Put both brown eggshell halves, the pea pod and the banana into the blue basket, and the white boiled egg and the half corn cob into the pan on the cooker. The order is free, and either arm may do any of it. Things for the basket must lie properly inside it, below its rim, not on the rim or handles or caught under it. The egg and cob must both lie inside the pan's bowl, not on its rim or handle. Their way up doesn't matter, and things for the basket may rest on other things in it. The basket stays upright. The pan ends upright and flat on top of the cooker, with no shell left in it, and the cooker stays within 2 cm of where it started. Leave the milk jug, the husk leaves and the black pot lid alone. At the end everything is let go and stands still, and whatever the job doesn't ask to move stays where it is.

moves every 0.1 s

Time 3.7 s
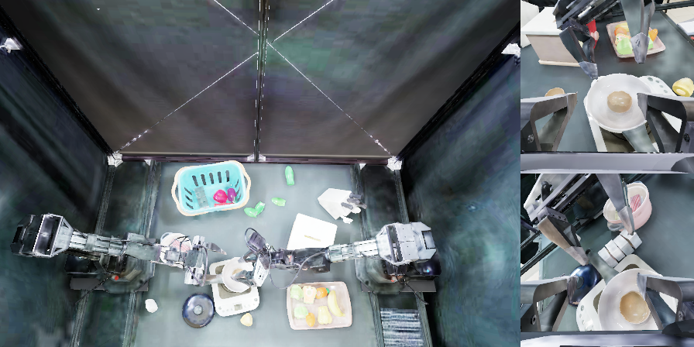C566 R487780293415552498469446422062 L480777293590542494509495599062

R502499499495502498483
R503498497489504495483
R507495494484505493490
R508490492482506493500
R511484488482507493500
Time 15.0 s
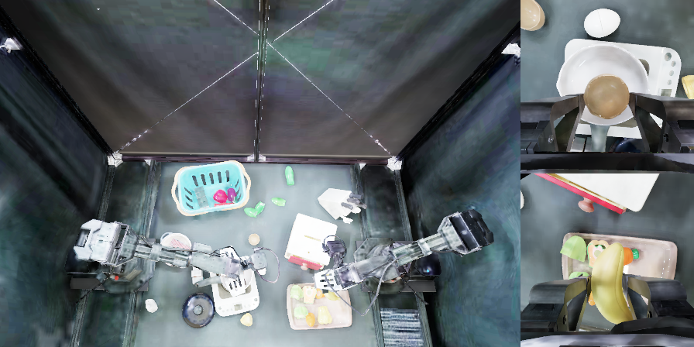C566 R562778279482598497402482492028 L492789288517598508466499594042

R467464537500498505490
R469470536500497505490
R472475533500498504490
R476479529500499504490
R476481529500498504490
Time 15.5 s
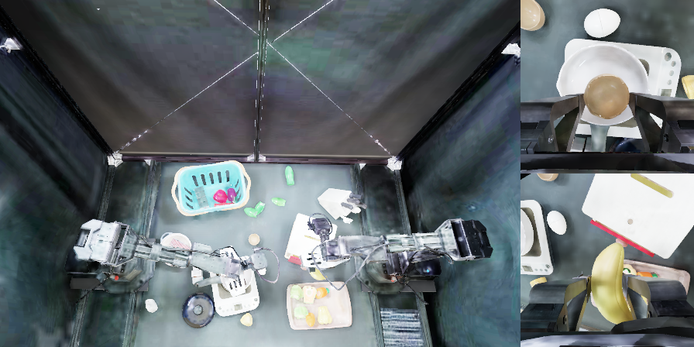C566 R550767293477597497404477486028 L492789288517598508466499594042

R474483530500498504490
R474484530500498505490
R474485530501498505490
R473486531501497505490
R473486530501497506490
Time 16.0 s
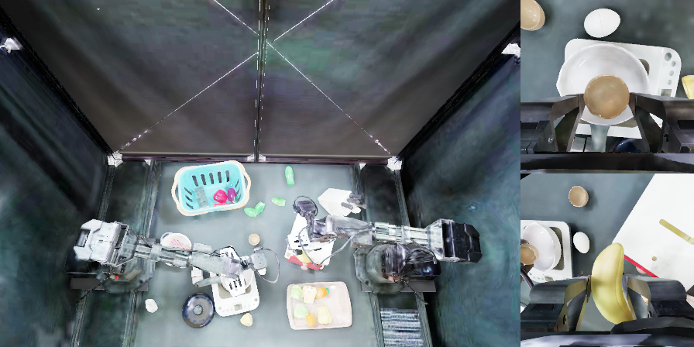C566 R539762306472596496406472480028 L492789288517598508466499594042

R473488531501498506490
R471488532502497506490
R472489531502497506490
R472490531503497507490
R470490532503497508490
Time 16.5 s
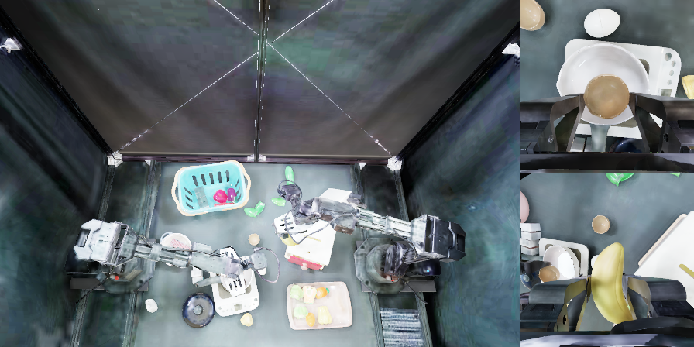C566 R527760318467594497410467472028 L492789288517598508466499594042

R471491531503497507490
R471492532504498507490
R470493532504497507490
R471492531504497508490
R471493532505497508490
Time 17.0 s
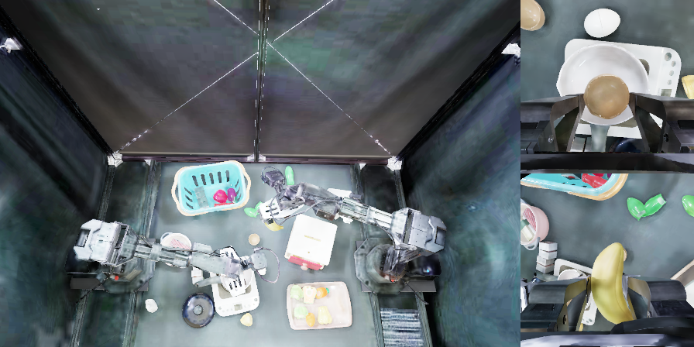C566 R514760330460592499414463465028 L492789288517598508466499594042

R469494532505497508490
R470494531505497508490
R470495530506497508490
R469495531507497508490
R470495530506498508490
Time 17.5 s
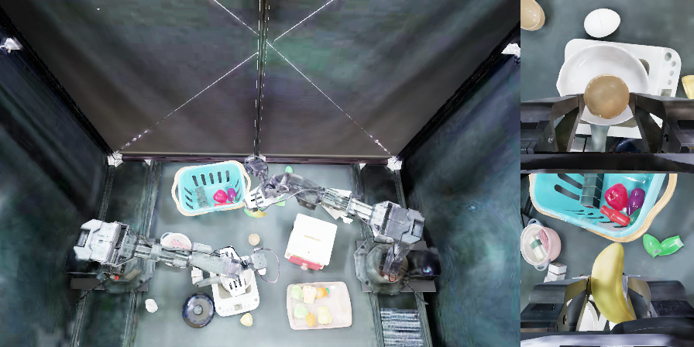C566 R500762342454589502420459456028 L492789288517598508466499594042

R470497529507498507490
R469497531508497507490
R470496529508497508490
R470497529508497508490
R469497530509498508490
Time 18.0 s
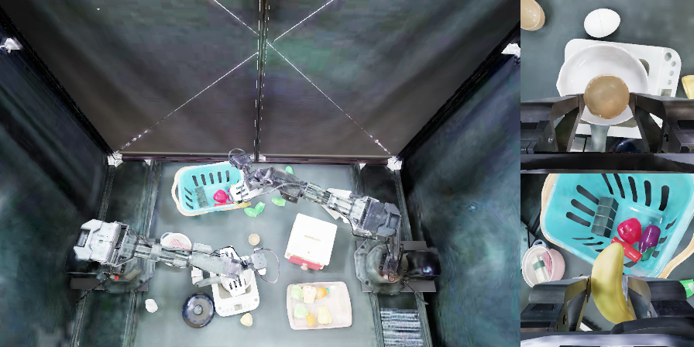C566 R487767352448585507426459447028 L492789288517598508466499594042

R471498528509498507490
R470498527509498507490
R469499527510497507490
R471499527510498507490
R471499526510498507490
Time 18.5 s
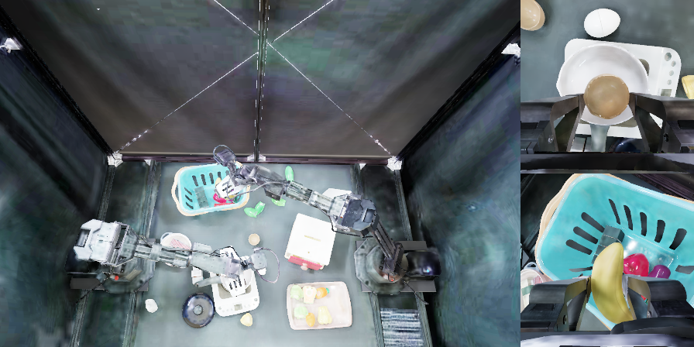C566 R473775361444581514431462439028 L492789288517598508466499594042

R470501525511498507490
R472500522510498507490
R472502521510498506490
R470503519511497506490
R472505516511497506490
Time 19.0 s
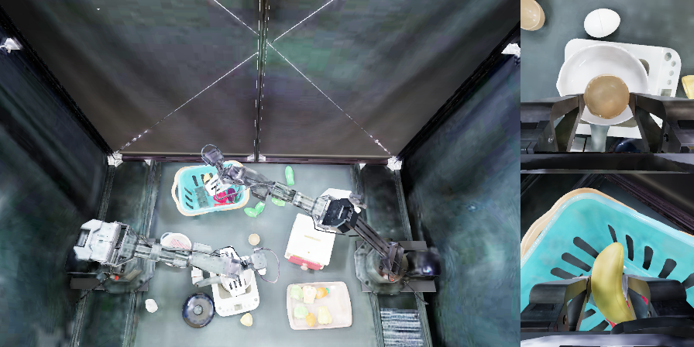C566 R461785370440577522434469431028 L492789288517598508466499594042

R474504514511498506490
R481494509508499506490
R485492507507499505490
R487490507506499505490
R489492507506499505490
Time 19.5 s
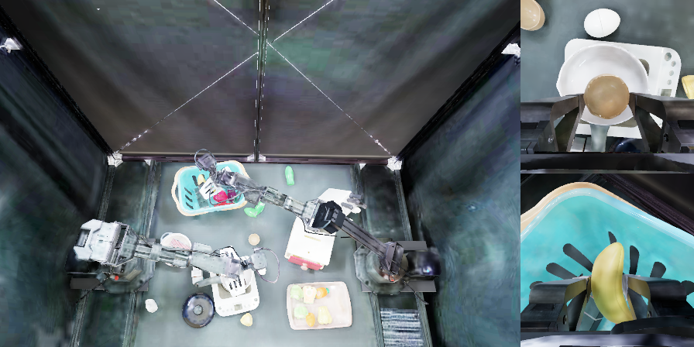C566 R455794373439575527436474427028 L492789288517598508466499594042

R490490507505499505490
R492483504504499505490
R494482504503500505490
R495482504503500505490
R495484503503500505490
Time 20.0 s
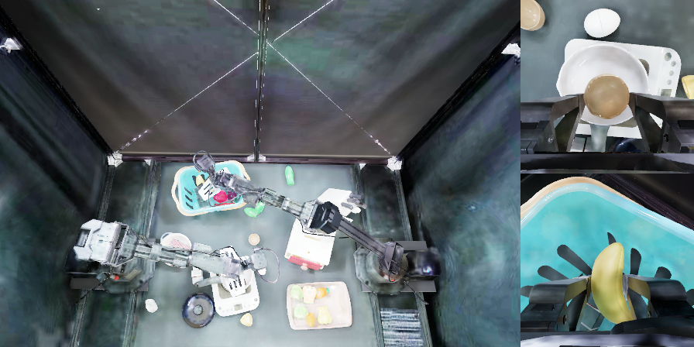C566 R453797374438573529437475426028 L492789288517598508466499594042

R496488503503500504490
R496490502503500503490
R497490502502500503490
R497489502502500503490
R497488500
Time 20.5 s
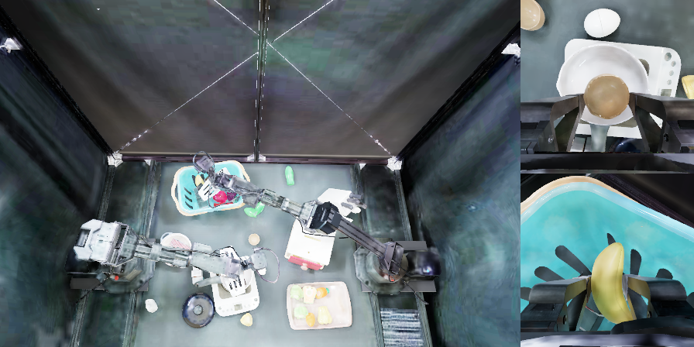C566 R452798375436571530438476425028 L492789288517598508466499594042

R499488501
R499488501
R499489500
R499489500
R500489500
R500488500
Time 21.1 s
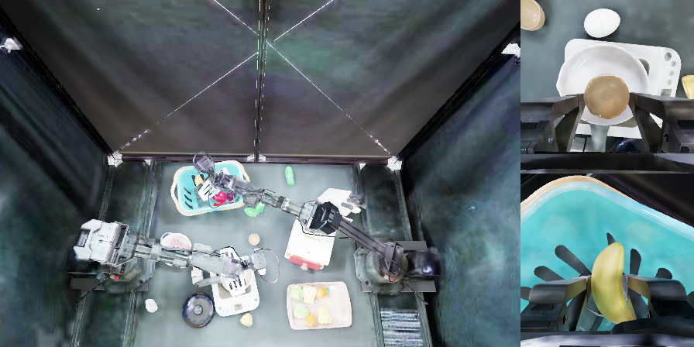C566 R452798375436571530438476425028 L492789288517598508466499594042

R499489500
R498488501
R499489501
R499490501
R498490501
R499495501
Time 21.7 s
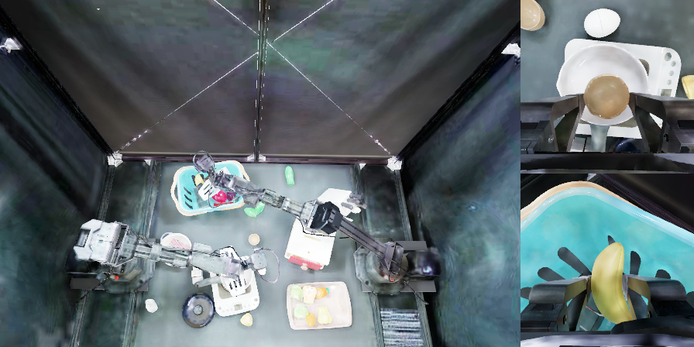C566 R452796375436570531438476425028 L492789288517598508466499594042

R499497501
R499497501
R499497501
hold
hold
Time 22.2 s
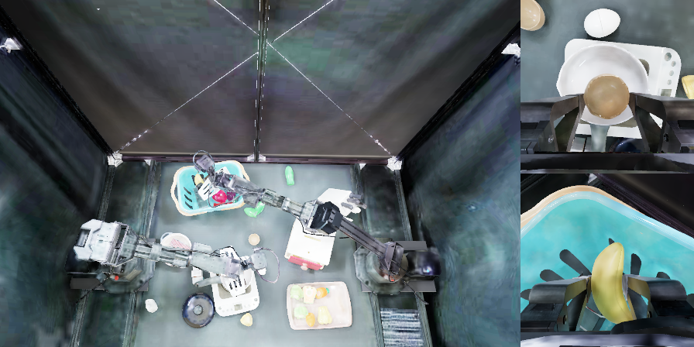C566 R452795375435570531438476425028 L492789288517598508466499594042

hold
hold
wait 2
R501501500499500500515
R500501500500500500515
R501501501500500499511
